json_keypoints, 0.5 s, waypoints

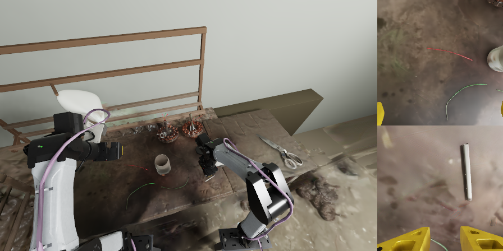R 285 -115 71, 6 7 -100, -94 -34 -8, 23. L 281 295 308, 49 1 -87, 0 -100 -1, 94. Camera -44 -8 817, 65 -4 -76, -7 -100 0
{"right": {"points": [278.1, -123.2, 190.7, 305.1, -107.7, 72.8, 264.8, -122.4, 69.5]}, "left": {"points": [222.9, 293.8, 412.8, 281.6, 237.6, 307.6, 281.2, 352.0, 308.5]}}

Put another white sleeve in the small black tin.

{"right": {"points": [228.3, -70.7, 155.2, 272.1, -103.0, 46.1, 234.6, -124.1, 45.8]}, "left": {"points": [222.8, 293.8, 412.8, 281.5, 237.6, 307.6, 281.0, 352.0, 308.5]}}
